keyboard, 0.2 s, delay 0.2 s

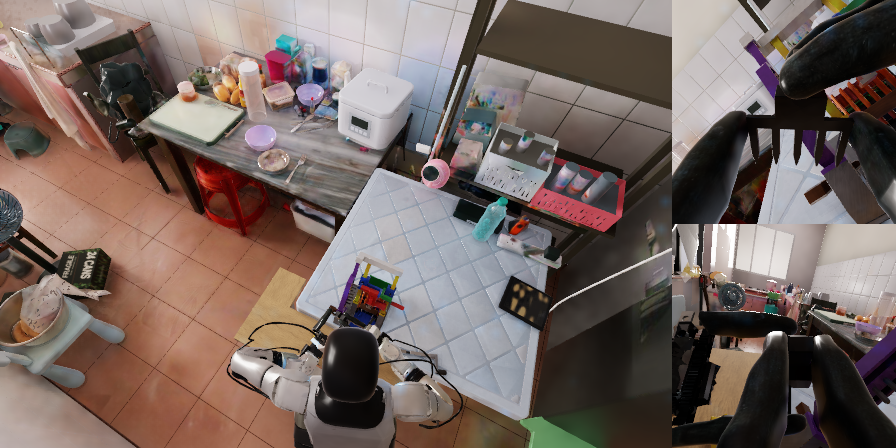R 42 1038 374, -80 -23 55, 60 -19 78, 14. L 23 1059 384, 59 -22 78, 67 66 -33, 61. Camera 1199, 1 82 57, 100 -2 0

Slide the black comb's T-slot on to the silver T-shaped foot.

R> x14 L> z12
